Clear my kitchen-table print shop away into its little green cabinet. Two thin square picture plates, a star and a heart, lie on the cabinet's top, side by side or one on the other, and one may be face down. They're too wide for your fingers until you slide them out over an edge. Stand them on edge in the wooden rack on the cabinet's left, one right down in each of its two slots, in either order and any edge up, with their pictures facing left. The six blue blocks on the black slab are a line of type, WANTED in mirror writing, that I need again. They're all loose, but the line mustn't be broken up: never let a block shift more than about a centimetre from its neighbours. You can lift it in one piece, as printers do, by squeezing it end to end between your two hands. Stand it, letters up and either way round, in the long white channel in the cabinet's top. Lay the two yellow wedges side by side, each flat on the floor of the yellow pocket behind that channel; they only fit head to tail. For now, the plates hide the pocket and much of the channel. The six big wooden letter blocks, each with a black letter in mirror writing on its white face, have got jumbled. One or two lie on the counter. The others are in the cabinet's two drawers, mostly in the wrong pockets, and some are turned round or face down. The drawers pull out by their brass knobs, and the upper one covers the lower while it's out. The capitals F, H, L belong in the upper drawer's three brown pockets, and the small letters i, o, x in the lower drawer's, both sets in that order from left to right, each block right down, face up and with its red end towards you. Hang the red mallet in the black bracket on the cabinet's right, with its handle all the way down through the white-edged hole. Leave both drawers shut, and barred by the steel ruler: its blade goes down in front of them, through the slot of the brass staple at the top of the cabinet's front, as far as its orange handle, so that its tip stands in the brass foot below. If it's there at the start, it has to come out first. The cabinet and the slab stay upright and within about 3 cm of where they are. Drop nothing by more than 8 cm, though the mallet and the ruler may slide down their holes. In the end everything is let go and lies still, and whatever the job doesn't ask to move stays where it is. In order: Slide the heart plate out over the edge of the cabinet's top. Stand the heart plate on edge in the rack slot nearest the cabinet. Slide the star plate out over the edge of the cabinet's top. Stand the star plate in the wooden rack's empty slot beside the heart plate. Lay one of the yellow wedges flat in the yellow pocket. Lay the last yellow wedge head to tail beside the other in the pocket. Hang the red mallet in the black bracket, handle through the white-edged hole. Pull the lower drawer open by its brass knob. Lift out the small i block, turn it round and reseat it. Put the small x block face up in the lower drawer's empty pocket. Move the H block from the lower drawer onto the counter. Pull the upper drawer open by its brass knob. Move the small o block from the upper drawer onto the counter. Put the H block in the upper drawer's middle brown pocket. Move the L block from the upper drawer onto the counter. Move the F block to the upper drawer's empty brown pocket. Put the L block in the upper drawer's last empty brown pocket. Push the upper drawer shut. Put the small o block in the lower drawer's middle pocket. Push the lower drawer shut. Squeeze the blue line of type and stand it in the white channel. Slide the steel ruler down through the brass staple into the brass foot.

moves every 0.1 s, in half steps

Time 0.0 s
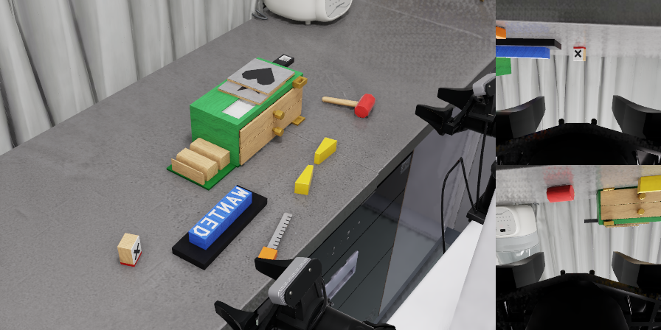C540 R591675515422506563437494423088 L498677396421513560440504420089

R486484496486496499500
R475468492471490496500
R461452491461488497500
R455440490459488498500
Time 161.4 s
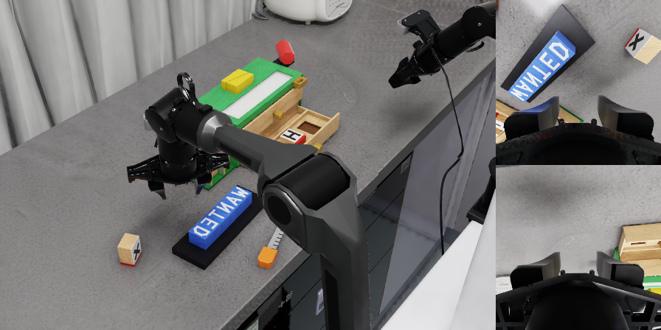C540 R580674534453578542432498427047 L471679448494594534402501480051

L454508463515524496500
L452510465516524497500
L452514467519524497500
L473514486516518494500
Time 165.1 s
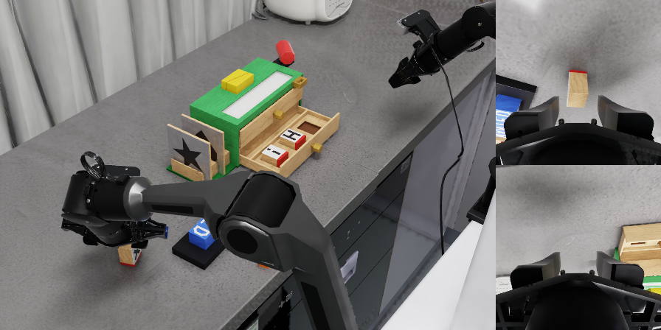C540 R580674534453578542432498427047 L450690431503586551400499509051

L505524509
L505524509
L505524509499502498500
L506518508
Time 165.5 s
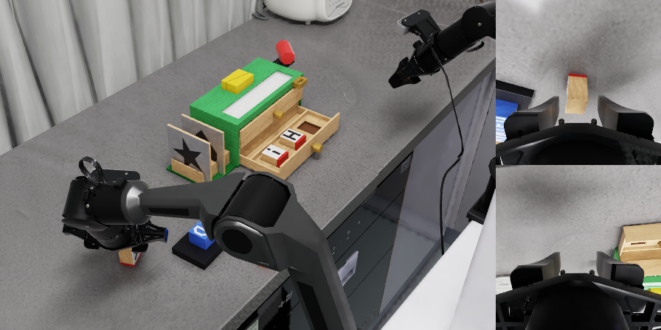C540 R580674534453578542432498427047 L450693432504586551400499509051

L507512505
L507506505
L505506503
L505506503
L507504502
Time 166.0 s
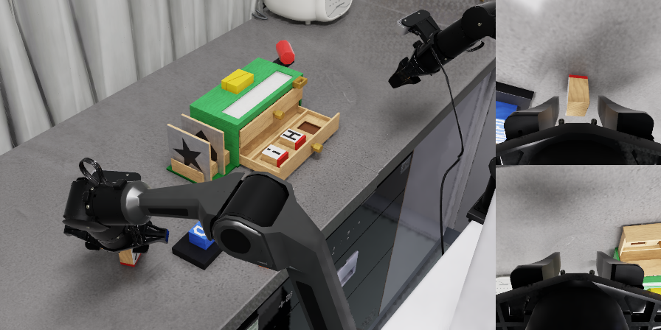C540 R580674534453578542432498427047 L450694432504586550400499509051

L504504502
hold
hold
hold
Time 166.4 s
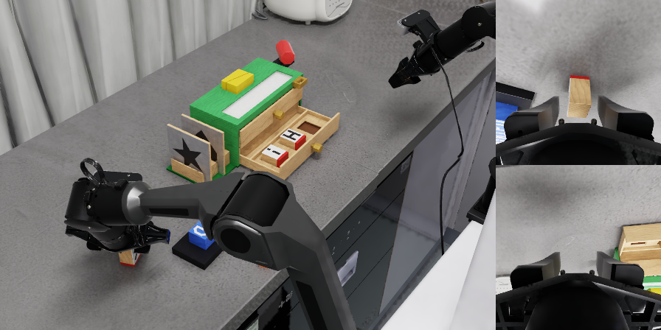C540 R580674534453578542432498427047 L451695432505586550400500510051

L500498500500500500460
L500498500500500500460
L500498500500500500463
L500500500500500500475
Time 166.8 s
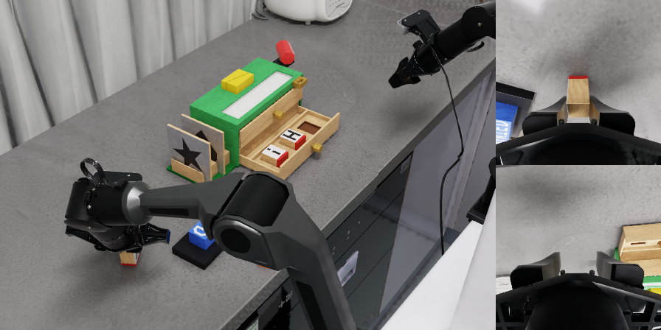C540 R580674534453578542432498427047 L451695432505586550400500510025

L500498500500500500475
L500498500500500500475
R482496479508488504500 L500474500
R464492457518476509500 L498450501503498503490
R450490440524468513500 L515434506506490500490
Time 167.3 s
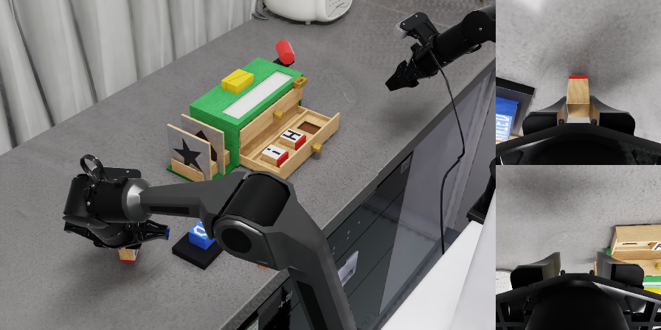C540 R576674530449575542438501422047 L451691433504586551400499509025

R446486436524466516500 L532426507509484498490
R446484436523466518500 L547430510512480495490
R446482436521464519500 L554438512514478491490
R446482436520464520500 L557444518514478491490
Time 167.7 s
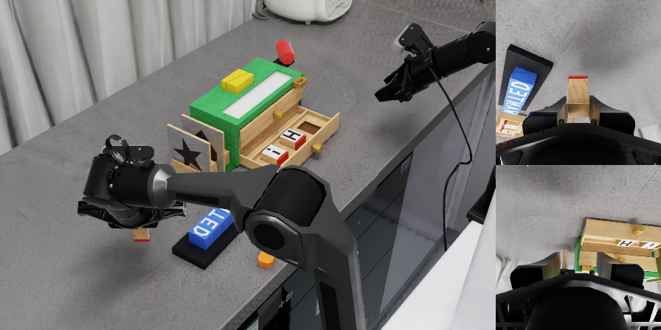C540 R567672519435566537455505411047 L459680434501583556400501499025

R445482434520464520500 L555446519515478490490
R443480433518464521500 L556450523515480490490
R443478433518466521500 L555454525517480489490
R445476434514468522516 L557460528515482487490
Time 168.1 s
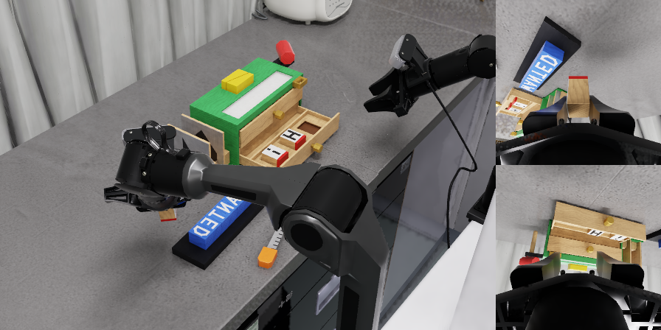C540 R558670508422556528473510404051 L469672438499579562401507490025

R443476433512468521516 L557466531514484486490
R444480430511468519510 L560472534514486483490
R444482430510468518500 L562476537514488483490
R444480430508470519500 L563480538513488481490
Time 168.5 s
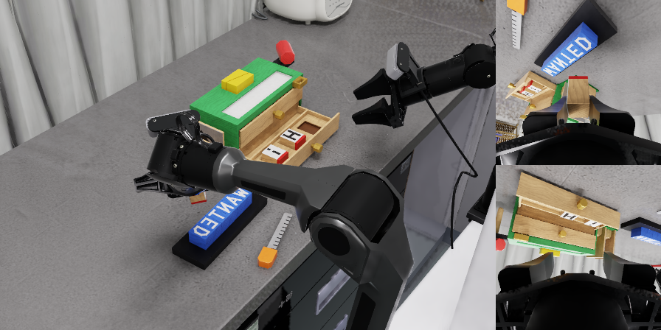C540 R549668497414549516489513402065 L481667443502574567402516486025

R445478428507470520500 L563482538512490480490
R444476427507470520500 L565484540509492477490
R445474426505470522500 L565486540509494477490
R445472426502472522500 L566490541508494475490
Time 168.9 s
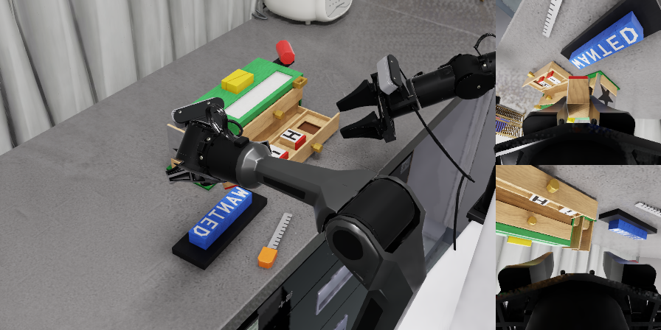C540 R541668486410543504504516401065 L493664448510571570405527485025

R444466424502472524500 L566494541507494474490
R444462424502474524500 L566494541505494472490
R444460424502474524500 L567494543504496473490
R463462447501482520500 L540498532503496482490
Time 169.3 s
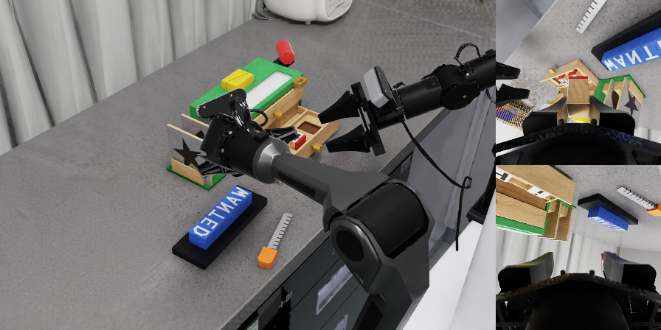C540 R533667476408538493514517403065 L505662453518568571409539486025

R467462452498484520500 L534498529501496483490
R467464452498484520500 L534498529501496483490
R468462449498484520500 L536498530500496482490
R478462461497488518500 L522500523501496486490
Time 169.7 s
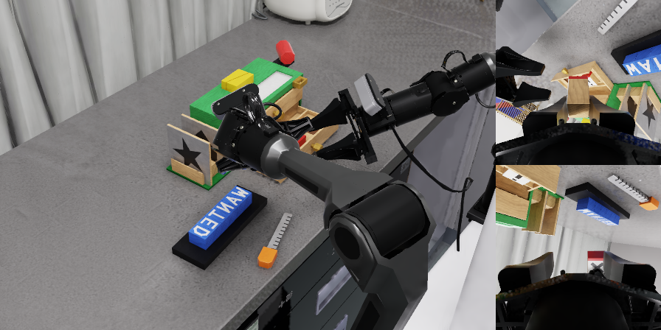C540 R527667468407535486521518404065 L513661457524566571413547487025

R483460467497488518500 L506502516501494492490
R484460469497490518500 L495504512502494496490
R483460467496490517500 L491506511500496497490
R486460470496490517500 L491504511
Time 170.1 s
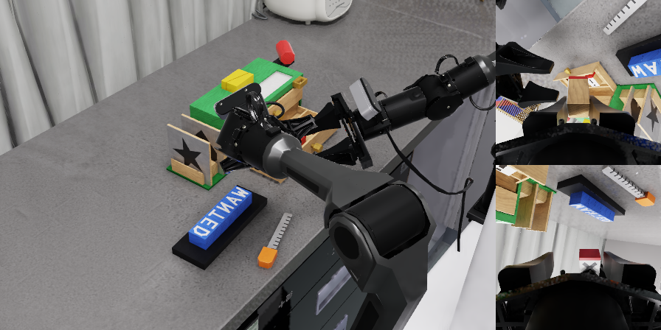C540 R524667465407533482525519405065 L514661457525565572414548486025

R488460473496492517500 L492504509
R491460474496492517500 L492504509
R490460472496492517500 L492502506
R489458475496492517500 L494502505
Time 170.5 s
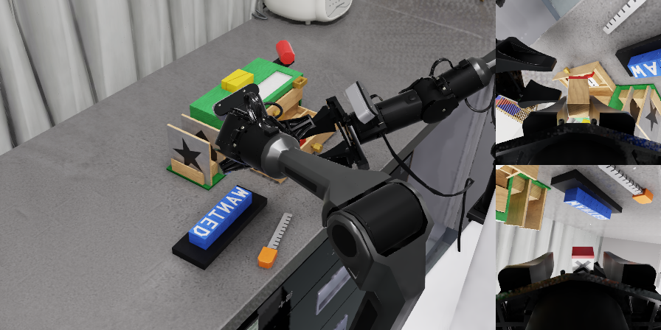C540 R522667463407531480527518405065 L513662458525565572414549485025

R493458480496492517500 L495498504
R498458486496494517500 L497498503
R501458486496496514500
R502458490496496514500
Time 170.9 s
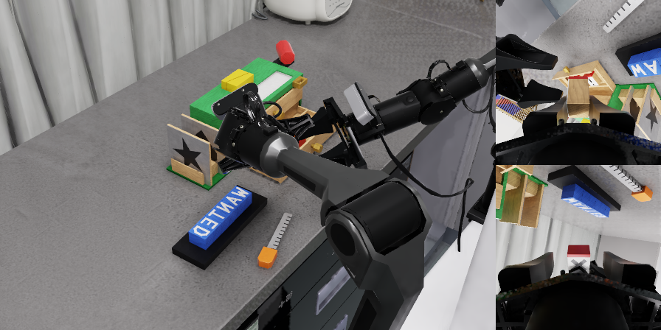C540 R521667461407530478528519406065 L513662459525565572414549485025

R502460490496496514500
R504464492496498511500
R503470495498498510500
R502482496
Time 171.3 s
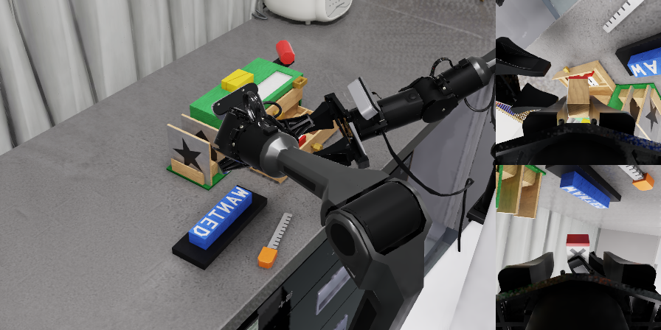C540 R521663460406525477528519406065 L513662459525565572414549485025

R500492497
hold
hold
hold
R487502497
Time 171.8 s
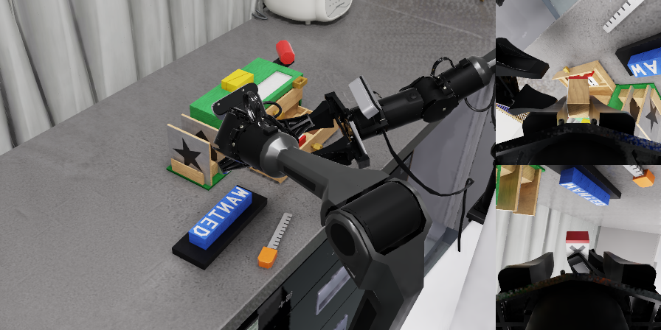C540 R521662460406524476528519406065 L513662459525565572414549485025

R475504495498502501500
R478508495
R476514496
R477514498
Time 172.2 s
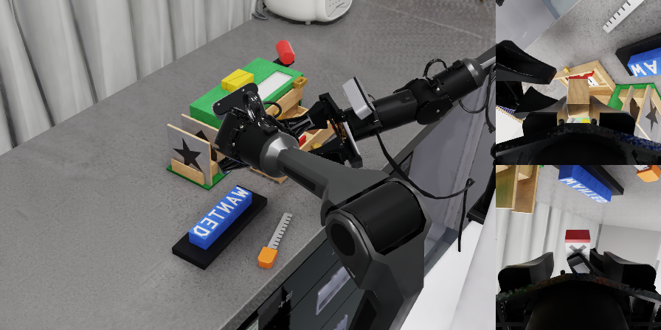C540 R518662459405523477528518406065 L513662459525565572414549485025

R476512496
R485510497
R485510497
R485512497
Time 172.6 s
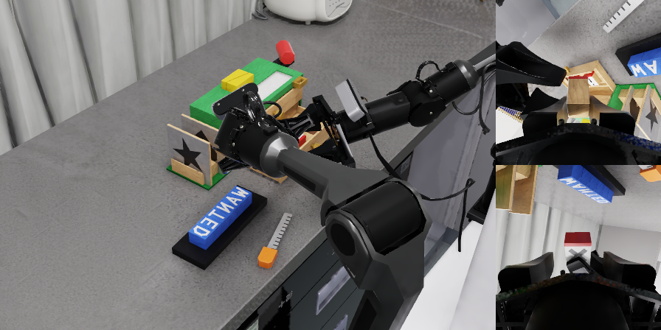C540 R515663459406523477528518406065 L513662459525565572414549485025

R482512497
R482512497
R487510497
R493506498
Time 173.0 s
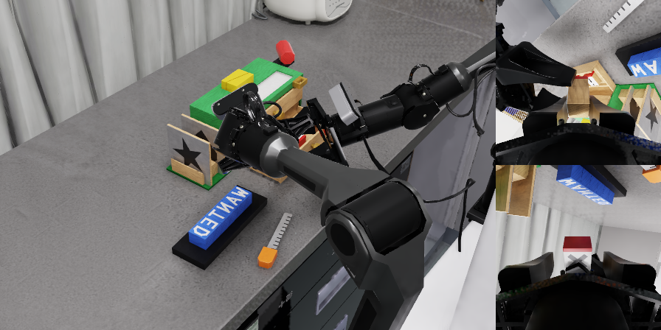C540 R513664458406524477528518406065 L513662459525565572414549485025

R497504500
R497504500
R498504501
R498504501
R498504501
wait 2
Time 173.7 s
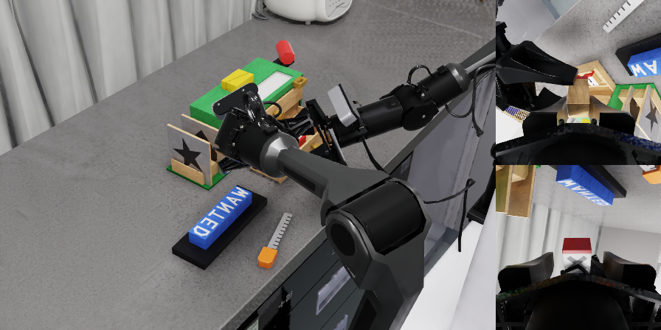C540 R512664458406524477528518406065 L513662459525565572414549485025

hold
R500500500499500498460
R500500500499500498460
R500500500499500498460
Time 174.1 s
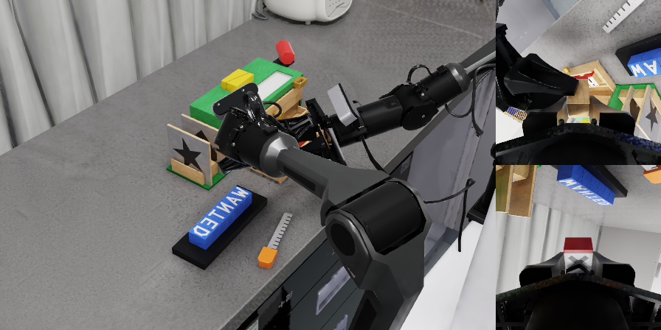C540 R512664458406524477527519406033 L513662459525565572414549485025

R500502500500500500467
R500502500499500498468
R500502500499500498468
hold
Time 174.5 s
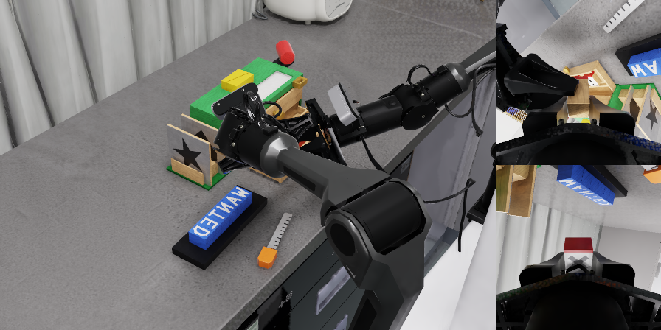C540 R512664458406524477528518406033 L513662459525565572414549485025

hold
hold
hold
L500498500500500500516
L500500500500500500516
